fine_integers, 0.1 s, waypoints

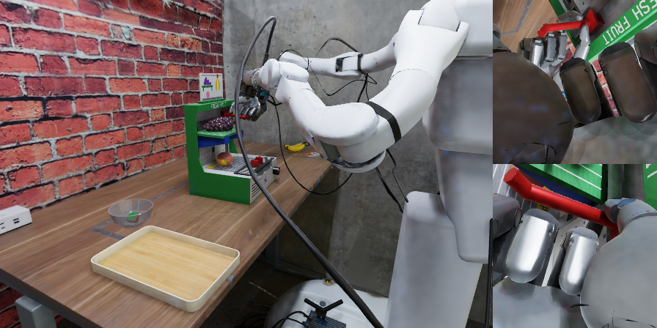R 659 -50 272, 35 92 -15, 3 15 99, 7, tips -13 -148 241, -14 -163 243, -3 -137 150, 18 -140 143, 34 -152 127. L 521 9 320, 39 -39 -83, 81 -28 51, 75, tips -55 124 240, -56 211 239, -19 146 142, 0 150 131, 19 159 122. Camera 42 970 418, 45 -85 -28, -88 -47 0
65891,-4990,27244,3802,21751,18668,664,-1340,-14827,24108,-1390,-16349,24300,-341,-13729,15011,1831,-13979,14277,3399,-15168,12681,52147,887,32001,21390,14142,1547,7511,-5507,12354,24001,-5619,21122,23895,-1906,14574,14191,-17,15045,13146,1893,15904,12230

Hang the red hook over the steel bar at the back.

65985,-5063,27291,3914,21642,18598,0,-1343,-14820,24113,-1366,-16269,24258,-341,-13728,15012,1826,-13987,14268,3396,-15174,12678,52166,881,31952,21359,14139,1638,7833,-5467,12463,24009,-5590,21056,23903,-1906,14574,14190,-13,15039,13153,1893,15905,12230
